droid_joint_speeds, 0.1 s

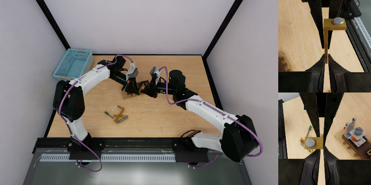R joints 30 73 43 13 -43 1, 256 -24 228, 27 94 -21, 93 -31 -21, 5. L joints -27 107 85 -54 72 61, 258 0 204, -36 -88 -30, -93 31 21, 5. Camera -119 -3 849, 50 0 -86, 0 -100 0

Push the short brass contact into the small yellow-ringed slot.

[0.00, 0.00, 0.00, 0.00, -0.01, 0.01, 1.00, 0.00, 0.00, 0.00, 0.00, 0.00, 0.00, 0.80]
